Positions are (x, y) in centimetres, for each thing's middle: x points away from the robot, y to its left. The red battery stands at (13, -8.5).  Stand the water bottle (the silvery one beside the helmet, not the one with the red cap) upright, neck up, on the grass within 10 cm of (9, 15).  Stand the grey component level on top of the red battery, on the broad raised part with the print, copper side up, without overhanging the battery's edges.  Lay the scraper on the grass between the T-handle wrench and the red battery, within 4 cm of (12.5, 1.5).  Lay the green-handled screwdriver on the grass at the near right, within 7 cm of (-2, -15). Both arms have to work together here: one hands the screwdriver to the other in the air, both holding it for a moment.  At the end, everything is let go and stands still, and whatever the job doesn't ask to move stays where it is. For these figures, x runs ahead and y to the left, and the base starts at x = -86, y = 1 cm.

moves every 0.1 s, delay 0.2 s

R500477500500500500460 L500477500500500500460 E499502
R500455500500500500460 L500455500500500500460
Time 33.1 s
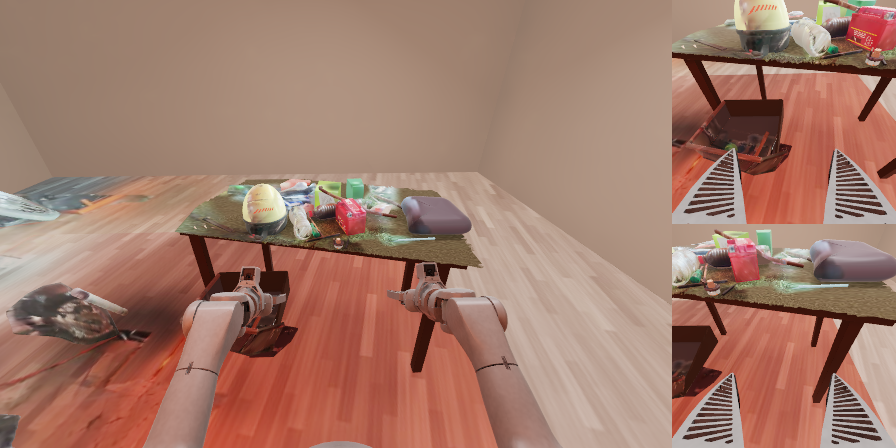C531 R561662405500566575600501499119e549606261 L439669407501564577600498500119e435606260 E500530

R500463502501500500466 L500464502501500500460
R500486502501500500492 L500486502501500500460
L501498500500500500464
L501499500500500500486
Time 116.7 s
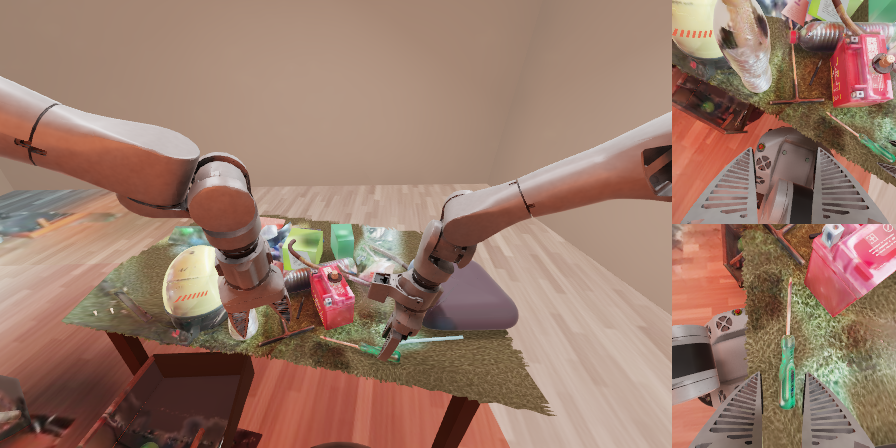C531 R534653359479598508532499595055e606529310 L464625340503597523594489532079e404487292 E500530

R502485504
R500496501
R499498500
hold
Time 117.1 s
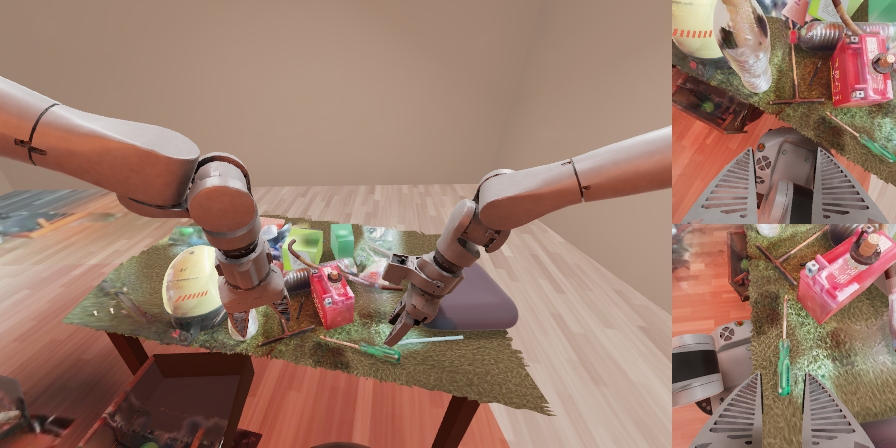C531 R536642360473596511533499594055e614523302 L464625340503597523594489532079e404487292 E500530

hold
hold
hold
hold
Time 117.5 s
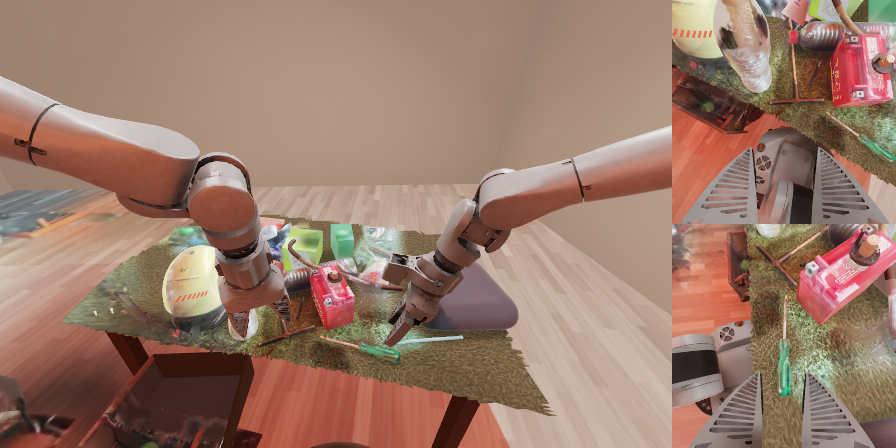C531 R536642360473596511533499594055e615523302 L464625340503597523594489532079e404487292 E500530

hold
hold
hold
hold
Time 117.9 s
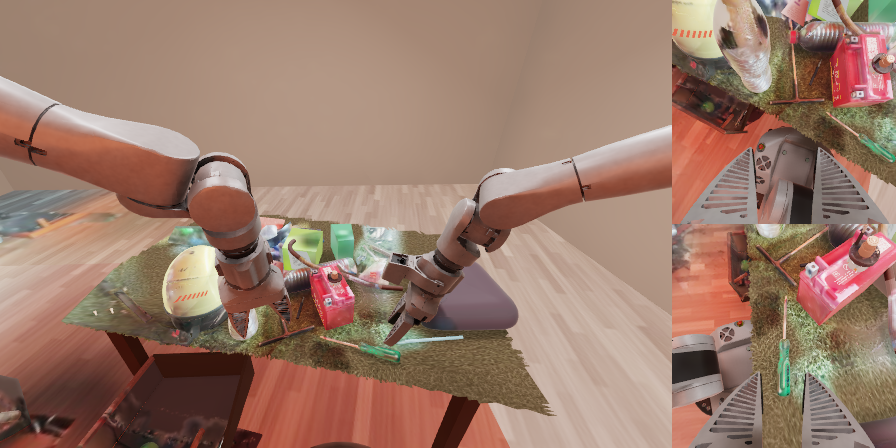C531 R536642360472596511533499594055e615523302 L464625340503597523594489532079e404487292 E500530

hold
hold
hold
hold
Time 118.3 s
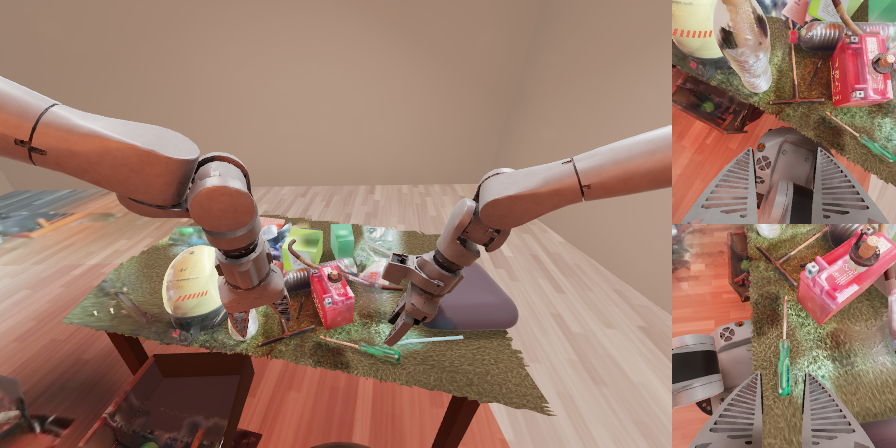C531 R536642360472596511533499594055e615523302 L464625340503597523594489532079e404487292 E500530

done
